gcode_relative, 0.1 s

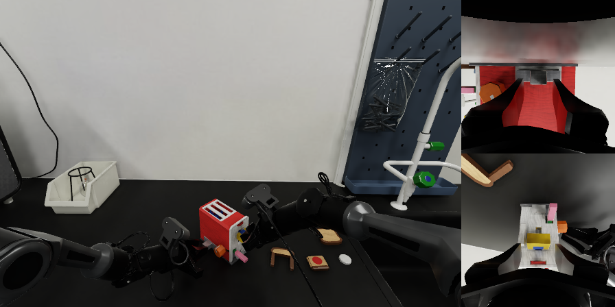R 447 -72 116, 49 49 -72, -71 70 -1, 47. L 479 73 32, 66 -65 -36, 70 71 -1, 32. Camera -1 -16 531, 92 0 -39, 0 -100 0

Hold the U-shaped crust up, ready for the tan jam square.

T1 G91 G1 X-8.0 Y-6.2 Z9.1 A0.2 B-0.5 C-0.3 S78.9
T2 G91 G1 X-5.7 Y4.5 Z12.5 A-0.4 B-0.9 C0.3 S71.8
